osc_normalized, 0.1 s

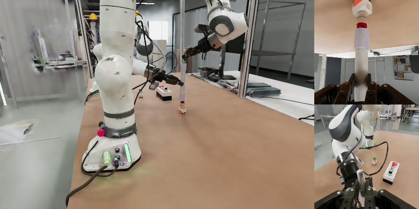R 412 -179 345, -47 74 -48, 84 54 0, 15. L 403 -163 190, 83 -46 -31, 49 87 0, 27. Camera -50 -1213 454, 26 91 -33, 96 -28 -1

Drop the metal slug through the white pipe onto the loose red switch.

[0.000, 0.000, 0.000, 0.000, 0.000, 0.000, 1.00, 0.000, 0.000, 0.000, 0.000, 0.000, 0.000, 0.99]
